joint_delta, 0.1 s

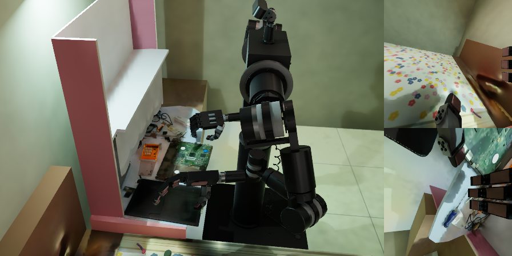R joints 96 -67 -154 -89 -89 46 87, 305 -279 43, 36 64 -68, 86 -51 -3, 63, tips -28 91 162, -17 153 179, -27 179 158, -23 198 130. L joints 105 66 125 119 80 -55 149, 274 492 222, 54 2 -84, -54 -76 -36, 122, tips -34 -91 164, 70 -223 214, 65 -250 188, 62 -267 155. Camera 117 1550 1361, 12 -82 -56, -99 -14 0

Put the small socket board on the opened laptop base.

R499495482564380522621499t500500500i500500500m500499500r500499500 Li499500500m500500500r500500500
